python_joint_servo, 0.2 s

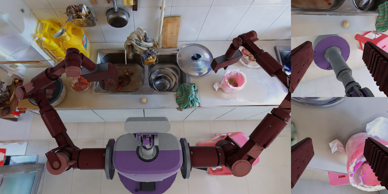R joints 49 57 -48 -68 120 78 3, 548 -500 178, 0 -11 -99, 31 -95 10, 58. L joints -31 60 -27 -100 -115 101 -79, 396 188 356, 0 -34 -94, -2 -94 34, 56. Camera 12 2 1221, 32 0 -95, -2 -100 -1
right.servo_j([0.858, 1.003, -0.835, -1.195, 2.097, 1.362, 0.057])
right.gripper.move(0.058)
left.servo_j([-0.546, 1.041, -0.470, -1.752, -2.000, 1.758, -1.383])
left.gripper.move(0.056)

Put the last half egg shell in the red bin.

right.servo_j([0.736, 1.217, -0.682, -1.212, 2.016, 1.357, 0.041])
